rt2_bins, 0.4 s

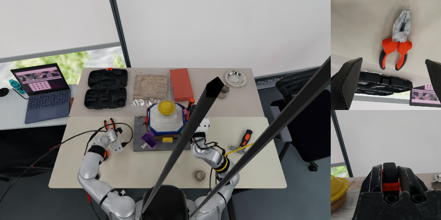R 381 -124 317, 100 6 6, 6 -100 -7, 19. L 378 269 58, 45 19 -87, -44 90 -3, 68. Camera -2 0 981, 49 -1 -87, -1 -100 0

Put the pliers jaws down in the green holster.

0 128 128 128 129 128 126 255 128 129 126 129 128 127 41
